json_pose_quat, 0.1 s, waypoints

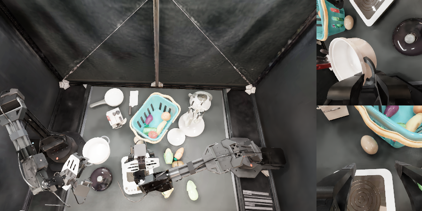R -17 58 117, 71 16 -68, 21 -98 -2, 71. L -79 289 178, 50 -28 -82, -70 41 -58, 24. Camera -209 -29 1013, 44 1 -90, 3 -100 0
{"right": {"position": [-0.017, 0.058, 0.117], "rotation": [0.051, -0.912, -0.091, -0.396], "gripper": 0.071}, "left": {"position": [-0.079, 0.289, 0.178], "rotation": [0.155, -0.475, 0.826, -0.261], "gripper": 0.024}}

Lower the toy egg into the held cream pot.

{"right": {"position": [0.001, 0.075, 0.113], "rotation": [0.045, -0.928, -0.027, -0.369]}, "left": {"position": [-0.079, 0.296, 0.187], "rotation": [0.150, -0.437, 0.844, -0.272], "gripper": 0.000}}
